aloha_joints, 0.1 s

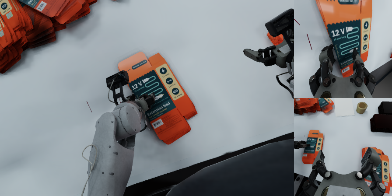R joints -87 -74 114 -118 -58 -26 65, 456 -350 250, 79 21 -57, 26 -96 1, 121. L joints 69 -94 -64 -71 56 19 -49, 447 -12 25, 39 -40 -83, 1 -90 44, 54. Camera 196 61 1063, 24 -8 -97, -31 -95 0
[1.202, -1.641, -1.112, -1.246, 0.976, 0.334, -0.852, 0.45, -1.517, -1.286, 1.990, -2.053, -1.004, -0.454, 1.141, 1.00]

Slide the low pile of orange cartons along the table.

[1.124, -1.683, -1.092, -1.138, 0.976, 0.294, -0.852, 0.46, -1.517, -1.286, 1.990, -2.053, -1.004, -0.454, 1.141, 1.00]
